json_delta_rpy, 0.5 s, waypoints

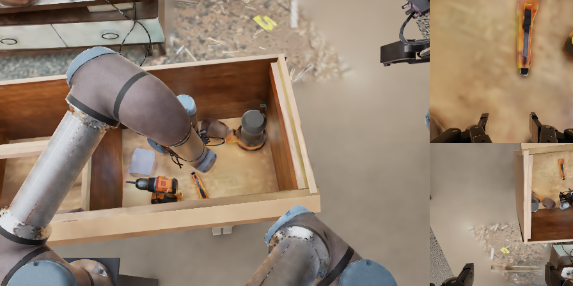R 378 -367 829, 49 -1 -87, -1 100 -1, 88. L 517 81 73, -9 -1 -100, -46 89 4, 54. Camera 10 -33 1312, 40 2 -92, 0 -100 -2

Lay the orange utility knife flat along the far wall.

{"left": {"position": {"x": -106.9, "y": -22.5, "z": -16.2}, "rotation": {"roll": -10.2, "pitch": 20.9, "yaw": -3.3}, "grip": 0.62}}
